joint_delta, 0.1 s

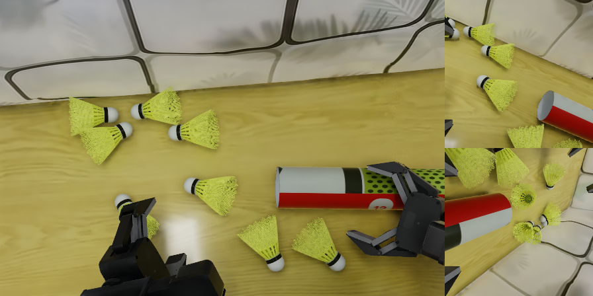R joints 30 -27 -4 -104 11 -23 44, 299 -190 71, 52 74 -43, 85 -36 39, 94. L joints 18 43 -47 -146 -44 60 -20, 281 95 110, 66 -31 -68, -75 -32 -58, 88. Camera 152 27 844, 31 -4 -95, -11 -99 0

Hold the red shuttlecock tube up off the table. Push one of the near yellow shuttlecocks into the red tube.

R504487495459515558522501 L442482436522442534447499
